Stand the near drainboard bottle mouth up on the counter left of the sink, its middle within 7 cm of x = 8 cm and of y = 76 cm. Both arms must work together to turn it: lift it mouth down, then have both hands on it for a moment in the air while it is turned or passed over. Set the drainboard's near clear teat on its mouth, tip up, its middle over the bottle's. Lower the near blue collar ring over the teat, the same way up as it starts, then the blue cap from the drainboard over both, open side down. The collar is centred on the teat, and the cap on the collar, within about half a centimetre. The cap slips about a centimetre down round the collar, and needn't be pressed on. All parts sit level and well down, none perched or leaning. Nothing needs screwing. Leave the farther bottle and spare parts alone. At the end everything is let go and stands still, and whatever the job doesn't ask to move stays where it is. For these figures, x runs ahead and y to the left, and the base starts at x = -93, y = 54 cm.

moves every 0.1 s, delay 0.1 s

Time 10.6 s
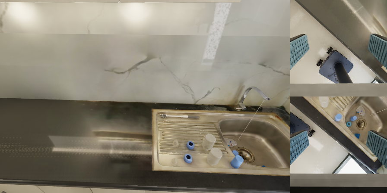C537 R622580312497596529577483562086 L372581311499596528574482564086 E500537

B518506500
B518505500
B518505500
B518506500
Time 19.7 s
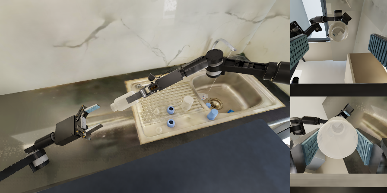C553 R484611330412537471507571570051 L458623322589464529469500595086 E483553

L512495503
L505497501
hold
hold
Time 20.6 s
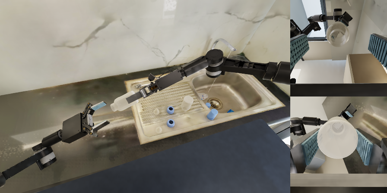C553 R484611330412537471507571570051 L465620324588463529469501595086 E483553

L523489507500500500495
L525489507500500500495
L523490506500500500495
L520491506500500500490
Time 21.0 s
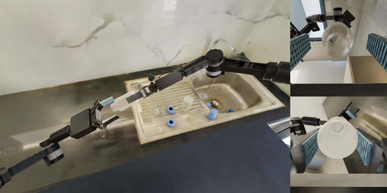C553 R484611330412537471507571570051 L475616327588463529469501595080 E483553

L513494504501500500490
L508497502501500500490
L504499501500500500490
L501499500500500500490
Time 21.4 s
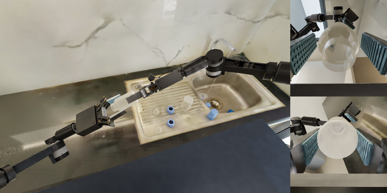C553 R484611330412537471507571570051 L479614328588463529469500595066 E483553

L500500500500500500490
L500500500500500500490
L500500500500500500490
L500500500500500500490
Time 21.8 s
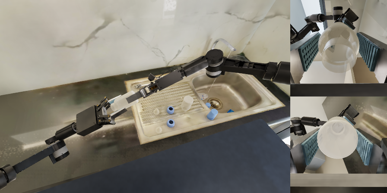C553 R484611330412537472507571570051 L479614328588463529469500595053 E483553

L500500500500500500490
L500500500500500500495
L500500500500500500495
L500500500500500500495
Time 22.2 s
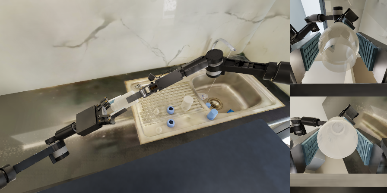C553 R484611330412537472507571570051 L479614328588463529469500595052 E483553

L500500500500500500505
hold
R500499500500500500525
R501499500500500500525
R501500500500500500520
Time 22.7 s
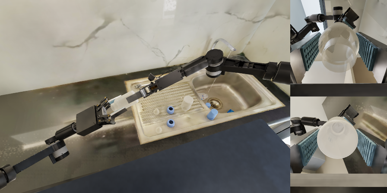C553 R484611330412537471507571570071 L479614328588463529469500595052 E483553

R500500500500500500505
R505498501 L497501499
R510496503 L494502498
R519494506500501499500 L488506497499500502500
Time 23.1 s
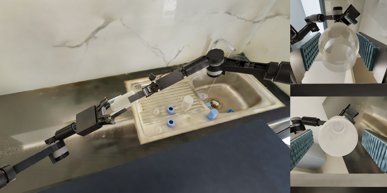C553 R486611330412537471507571570075 L478614328588463529469500595052 E483553

R526492508500501498500 L484509496499500503500
R528500508500504493500 L486512497498500508500
R528508506499507488500 L489514497496500514500
R524519503499510483495 L492516499494500520500
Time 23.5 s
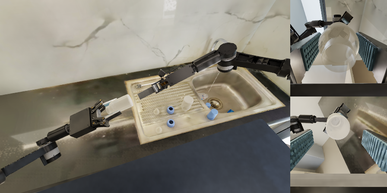C553 R497611333414545476519571568075 L473619326592475530469501595052 E483553

R518526500499511480495 L496517502493499523500
R516529499500511479495 L497516503494499525500
R516531498500512478500 L498516503493500526500
R516531498500512477494 L498516503493500525500
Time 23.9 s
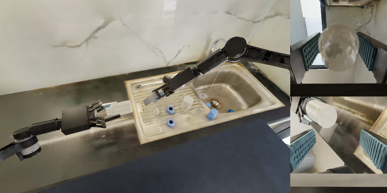C553 R503622332427568487549564560069 L472625327595508531469502595052 E483553

R515530497500511477495 L498515503494500525500
R515530498500511478492 L498516503495500526500
R515531496499511477500 L498515503495501526500
R514530496499510477495 L499515503495501526500
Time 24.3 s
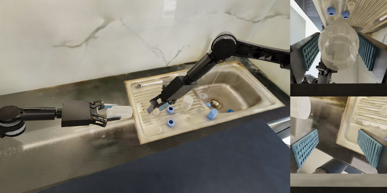C553 R511637331458591498581539543061 L471634328582551527467503594052 E483553

R514531496499510477500 L500515502495502526500
R513531495499510479494 L499514502494502526500
R512531495499510480495 L499514503494502526500
R509531496499507485500 L501514502494502525500
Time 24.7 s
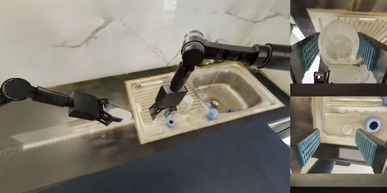C553 R518651330489599501596510527053 L471640329556580518467501595052 E483553

R506532496499504489500 L501515501493501525500
R504532497499503494500 L500515501493501526500
R501530498 L501514500493502525500
R501524498 L502517499493502522500
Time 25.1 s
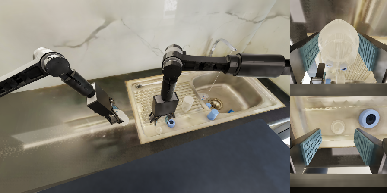C553 R519664329499600500597501523053 L470647330522597507468500595052 E483553

R500518499 L503519500494501520500
R500509500 L503523500496500514500
R501503499 L502527499497500508500
L501526499499500504500
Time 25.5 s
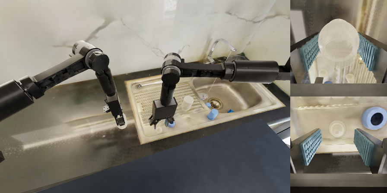C553 R519669329499600500597501522053 L470655330502600501468500595052 E483553

L501524499
L500517499
L500511499
L500506500
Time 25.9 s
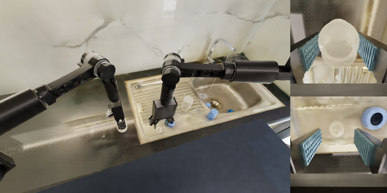C553 R519669329499600500597501523053 L470664330499600500468499595052 E483553

L500503500
L500500500
L500500500 B500500500
L504500498
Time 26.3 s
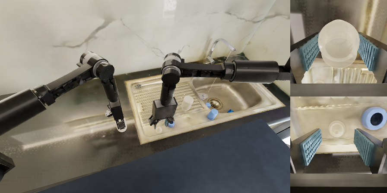C553 R519669329499600500597501523053 L469664330499600501468499595052 E483553

L502497499
hold
hold
hold
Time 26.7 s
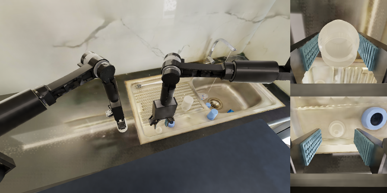C553 R519669329499600500597501523053 L470664330500600500468500595052 E483553

R499504500 L500499500500500500526
R499508500 L500499500500500500526
R499515500500500500495 L500500500500500500520
R499521499500500500495 L500500500500500500505
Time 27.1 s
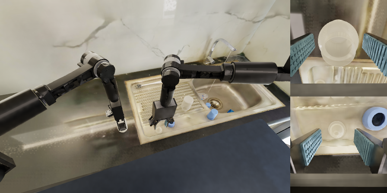C553 R519672329499600500597501522052 L470664330500600500468499595077 E483553

R499520498500500500491 L500493500
R499516499500500499494 L500487500
R500511500499500499491 L499475499
R500506499500500500491 L497464499500500499500
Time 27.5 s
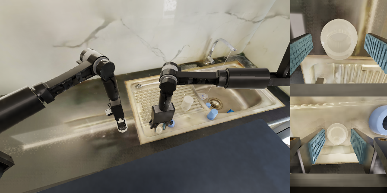C553 R519679329500600500597500522040 L470658330500600500468500595077 E483553

R500502499500500500491 L487462496502500495500
R499501500500500500491 L478463491503499491500
R500500500500500500491 L464472486504499486500
R500500500500500500491 L453480482506500482500
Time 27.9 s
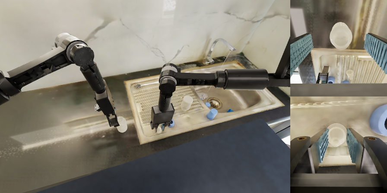C553 R519680329500600500597500522024 L462642326513599505469499595077 E483553

R500500500500500500491 L446484480506499480500
R500500500500500500491 L444486478506498480500
R500500500500500500491 L448489480506497481500
R500500500500500500495 L454490484505497483500
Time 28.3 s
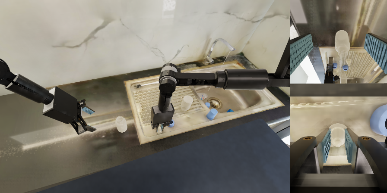C553 R519680329500600500597500523020 L440636316541590515469499595077 E483553

R500500500500500500495 L469493487503498489500
R500500500500500500495 L480496493501498493500
R500500500500500500505 L491498497500499497500
L497500499
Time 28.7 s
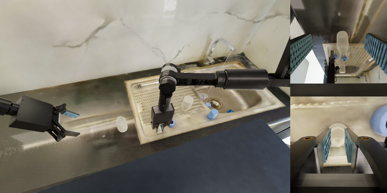C553 R519680329500600500597500523020 L430634312551584518467500594077 E483553

hold
hold
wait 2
R500494500
R500489500
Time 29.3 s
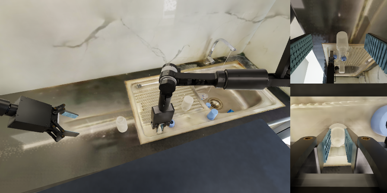C553 R519679329500600500597500523020 L431634312551584518467500595077 E483553

R497480500500497500500
R495472500500494500500
R489468501500489501500
R484468501500484501500
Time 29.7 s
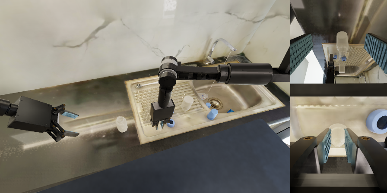C553 R516669329500600500595500532020 L431634312551584518467500595077 E483553

R479471500500479500500
R475473499501475500500
R475475498501475500500
R475475499500476500500
